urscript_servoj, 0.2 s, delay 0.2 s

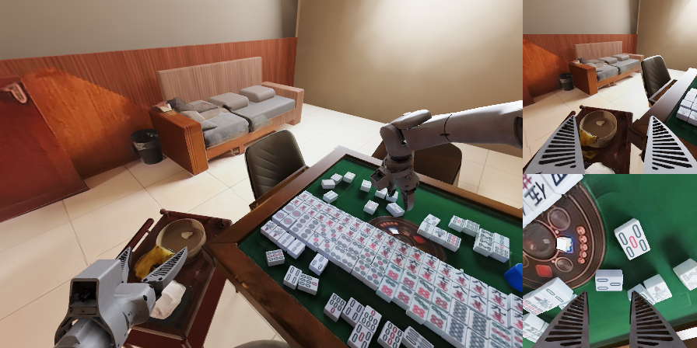R joints 48 -41 -131 -61 0 -8 63, 631 -499 35, 11 -41 -90, 96 26 0, 71. L joints 128 -4 -9 -163 -4 17 -6, 343 269 141, 93 2 -37, 2 -100 -2, 118. Base. Camera 49 25 583, 81 0 -59, 0 -100 0
servoj([0.8292, -0.7198, -2.2866, -1.0631, 0.0066, -0.1465, 1.1019]) # right
rq_move(104) # right
servoj([2.2279, -0.0727, -0.1506, -2.8456, -0.0741, 0.2952, -0.0996]) # left
rq_move(3) # left
set_base([0.000, 0.000, 0.0000])

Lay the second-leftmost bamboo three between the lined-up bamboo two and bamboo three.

servoj([0.8184, -0.7135, -2.2876, -1.0525, 0.0108, -0.1453, 1.0896]) # right
rq_move(100) # right
set_base([0.000, 0.000, -0.0002])
